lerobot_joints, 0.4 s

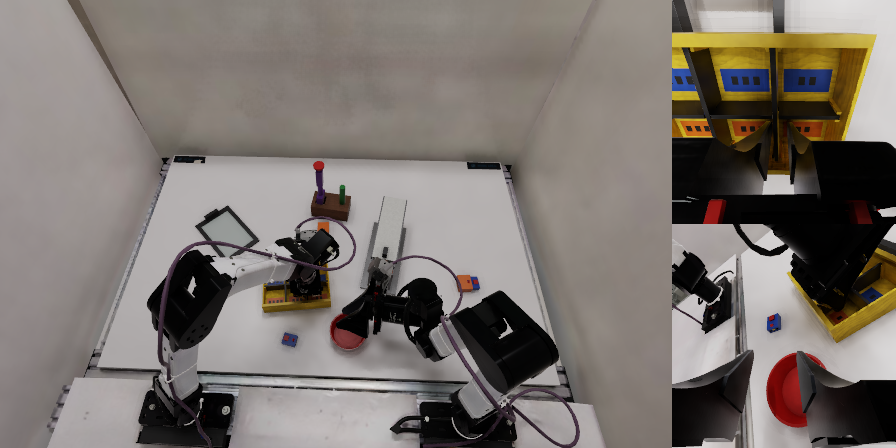R joints 29 95 15 68 -51 22, 201 -35 101, 17 98 -14, 84 -22 -50, 44. L joints -42 113 73 -38 -16 -47, 293 69 20, 34 6 -94, 13 -99 -2, 18. Camera -127 -36 968, 56 3 -83, 4 -100 -1
{"right_j1.pos": 28.9, "right_j2.pos": 95.2, "right_j3.pos": 15.3, "right_j4.pos": 68.2, "right_j5.pos": -50.6, "right_j6.pos": 22.2, "right_grip.pos": 51, "left_j1.pos": -41.7, "left_j2.pos": 112.6, "left_j3.pos": 72.6, "left_j4.pos": -37.8, "left_j5.pos": -15.6, "left_j6.pos": -47.5, "left_grip.pos": 21}

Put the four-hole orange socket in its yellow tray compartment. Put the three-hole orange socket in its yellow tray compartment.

{"right_j1.pos": 23.5, "right_j2.pos": 69.4, "right_j3.pos": 17.5, "right_j4.pos": 34.3, "right_j5.pos": -40.1, "right_j6.pos": 31.4, "right_grip.pos": 51, "left_j1.pos": -40.6, "left_j2.pos": 109.3, "left_j3.pos": 82.6, "left_j4.pos": -42.3, "left_j5.pos": -19.0, "left_j6.pos": -42.5, "left_grip.pos": 23}
